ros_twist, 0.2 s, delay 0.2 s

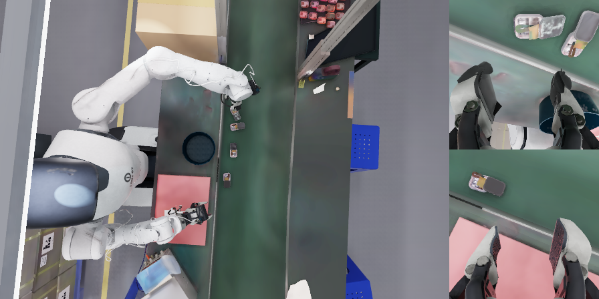R 413 -156 129, 75 31 -59, 38 -93 0, 57. L 504 376 116, -6 -5 -100, 48 -88 1, 58. Camera 480 83 1281, 0 5 -100, 100 7 0

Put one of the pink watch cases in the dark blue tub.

right_twist: {linear: {x: -0.023, y: 0.050, z: 0.000}, angular: {x: 0.01, y: 0.00, z: 0.14}}
right_gripper: {position: 0.056}
left_twist: {linear: {x: 0.006, y: 0.013, z: -0.032}, angular: {x: 0.05, y: -0.18, z: 0.72}}
left_gripper: {position: 0.058}
